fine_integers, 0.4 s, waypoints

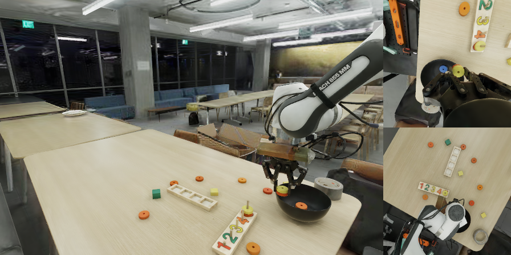R 433 -92 98, -5 2 -100, 99 16 -4, 37. Camera 198 563 485, 68 -68 -26, -71 -70 -2
43299,-9242,9848,-20014,-23617,259,3680

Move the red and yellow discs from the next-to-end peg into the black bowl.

40671,-14706,7657,-20121,-23852,255,1702
